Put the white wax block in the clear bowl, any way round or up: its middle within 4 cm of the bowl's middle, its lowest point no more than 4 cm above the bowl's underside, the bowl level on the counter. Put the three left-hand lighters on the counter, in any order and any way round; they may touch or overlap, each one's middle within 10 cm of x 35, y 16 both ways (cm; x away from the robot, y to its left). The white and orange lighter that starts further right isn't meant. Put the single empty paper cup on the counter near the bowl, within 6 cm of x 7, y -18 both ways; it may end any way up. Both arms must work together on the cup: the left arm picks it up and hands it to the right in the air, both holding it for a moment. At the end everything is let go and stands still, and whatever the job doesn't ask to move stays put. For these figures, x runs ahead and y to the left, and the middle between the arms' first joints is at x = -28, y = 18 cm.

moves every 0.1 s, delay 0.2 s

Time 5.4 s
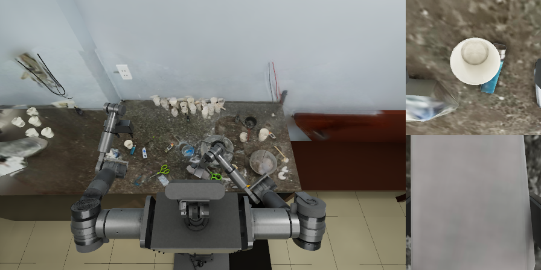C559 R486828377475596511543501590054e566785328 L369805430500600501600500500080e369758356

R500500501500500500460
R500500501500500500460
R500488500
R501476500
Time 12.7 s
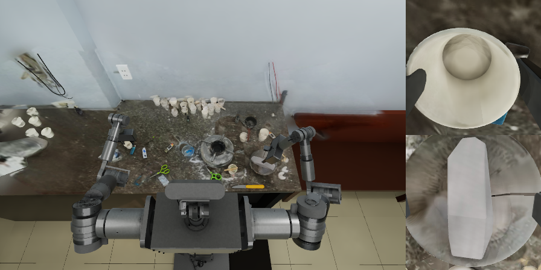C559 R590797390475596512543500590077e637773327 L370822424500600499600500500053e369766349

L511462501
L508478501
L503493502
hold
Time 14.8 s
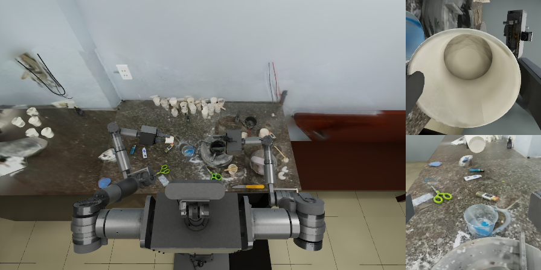C559 R504780405401513505505502600072e587788325 L452780410597523501523403500053e408778339

R445497501500497508500 L545497492499500485500
R457497499 L534499495499501495500e504509487
R471497499 L523499498e490510490
R480498499 L513504497
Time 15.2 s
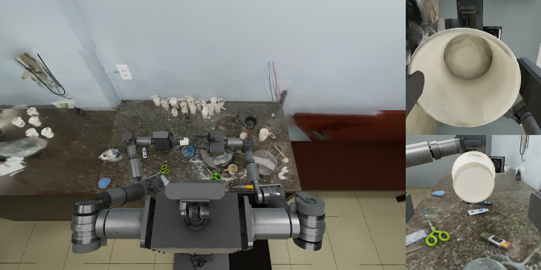C559 R482779407400500501501500600072e572785327 L472777408600499500499400498053e417781332

R487499499 L506502498
R491500499 Le484507496
R496500500 Le483507496
L499504498
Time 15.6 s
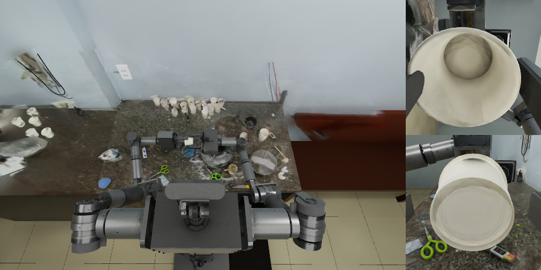C559 R475779406400499501501501600072e568784328 L476777407600498500498400499053e415783330

hold
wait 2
R500500500500500500495
R500500500500500500495
R500500500500500500492
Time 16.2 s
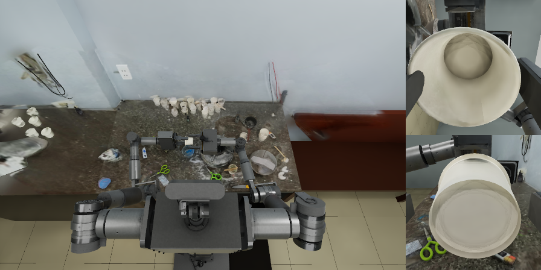C559 R475779406400499501501500600068e568784328 L475778407600500500500400499053e411784329

R500500500500500500492
R499500500500500500492
R500500500500500500492
R500500500500500500492
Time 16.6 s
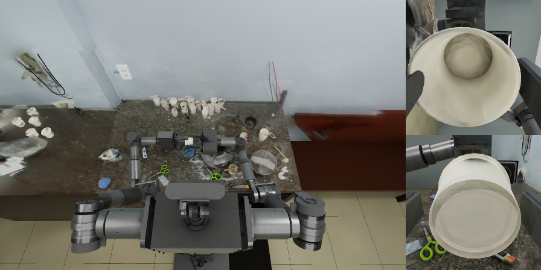C559 R475779406400499501501501600056e568784328 L475778407600500500500400499053e411784329

R500500500500500500492
R500500500500500500492
R500500500500500500492
R500500500500500500492
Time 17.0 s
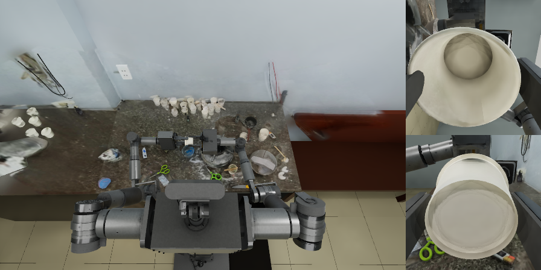C559 R475779407400499501501501600047e568784328 L475778407600500500500400499053e411784329

R500500500500500500495
R500500500500500500506
hold
hold
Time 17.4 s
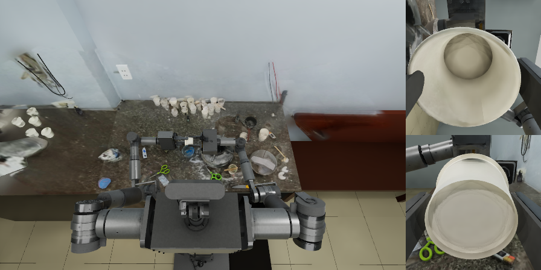C559 R475779407400499501501501600047e568784328 L475778407600500500500400499053e411784329

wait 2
L500500500499500500526
L500500500500500500526
L500499500500500500510e484505497
Le479506496
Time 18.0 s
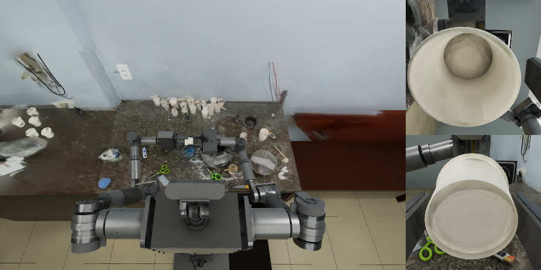C559 R475779407400499501501501600047e568784328 L475778407600500500500400499078e410785329

R508501498503497494500 L488505498501499506500
R516501497506495489500 L479503499502498509500
R533502495510492482500 L466504501504497515500e465503500
R545504490512488476500e542489528 L454507503506497520500e455501502
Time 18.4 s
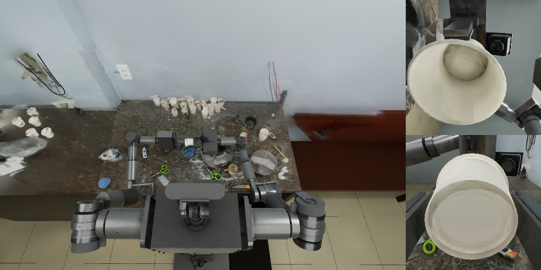C559 R478779406400507497497497600047e572782331 L472778407600505501505400498078e402786329

R556505487514488474500e547486528 L445514504507497523500
R561507484515488473500 L445515506507496524500
R563507481514488475500 L446516508507495523500
R564507478512489477500 L447518509507496523500
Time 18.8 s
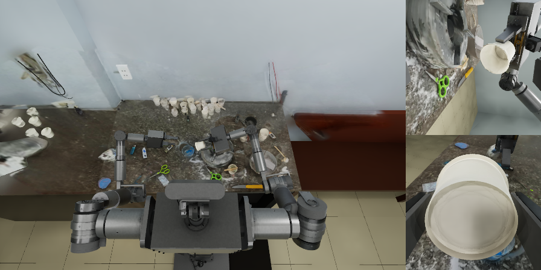C559 R499782397412545483474484595047e588778340 L451783409593537508537408491078e387786329

R562509476511490478500 L447520508506496523500
R561509475511491480500 L447519508507496523500
R561510473511491480500 L446519508507496523500
R561512472510491480500 L447519508506496523500
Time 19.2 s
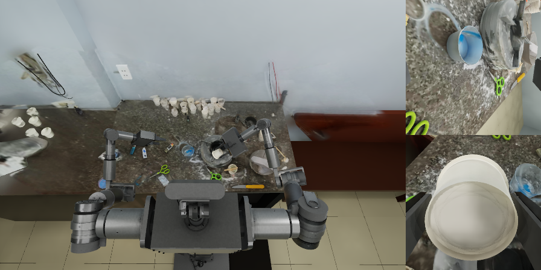C559 R524786386435573480452481586047e604775344 L428791413574564519567427486078e374783330

R560514474511490479500 L447520508506496523500
R561516474512489478500 L448519507506496523500
R555520476512488476500 L447519506506496523500e486500492
R552524478513488474500 L449519506506497523500e488501490
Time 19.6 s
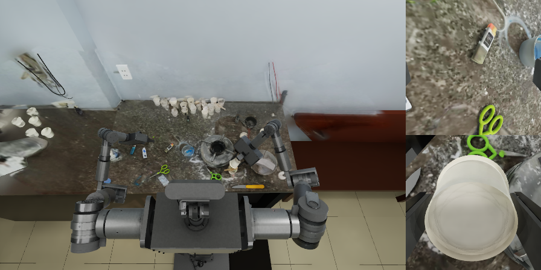C559 R550791374464592486434486574047e617772342 L406800416546583530589456486079e364781328

R539523484511490479500 L454518506505497521500
R529522489509492483500 L456518505505497520500
R522534493504495491500e523500486 L467513503504498515500
R517545496e529506474 L478510501502499510500
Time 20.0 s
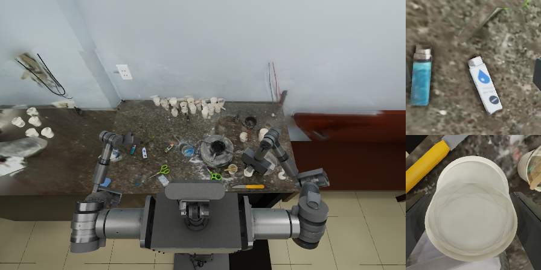C559 R567801367497600499421498561047e627771338 L384807420515590540599488489079e358781325

R516544497 L485507501501499506500
R509539498 L490505500501499504500
R506530498 L494502500
R504521498
